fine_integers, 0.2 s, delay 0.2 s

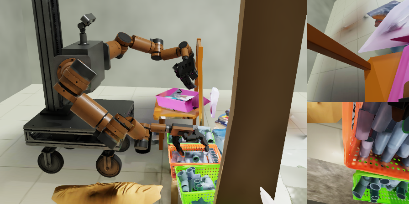R 610 -304 109, 9 -48 -87, -89 36 -29, 113, tips -92 -59 160, -155 -182 140, -126 -199 142, -37 -90 42, -19 -109 35. L 601 297 342, 29 46 -84, 63 -75 -19, 57, tips -96 73 150, -108 132 156, -83 148 151, -37 90 43, -18 109 35. Camera 568 -1835 973, -10 93 -34, 99 11 0
60966,-30426,10925,15328,-24350,6974,11300,-9226,-5862,16028,-15532,-18182,13974,-12593,-19880,14155,-3737,-9037,4231,-1879,-10898,3507,60075,29710,34158,-25745,-8620,-6253,5666,-9599,7286,15013,-10788,13211,15565,-8292,14845,15112,-3651,9015,4284,-1838,10908,3491

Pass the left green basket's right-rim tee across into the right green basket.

60902,-30514,11387,15321,-24330,6989,11579,-9239,-5616,16176,-15424,-18148,14229,-12911,-20230,14014,-3748,-9054,4231,-1880,-10906,3519,60098,29709,34165,-25742,-8617,-6260,5632,-9615,7303,15000,-10806,13242,15589,-8290,14844,15112,-3659,9034,4303,-1835,10918,3522
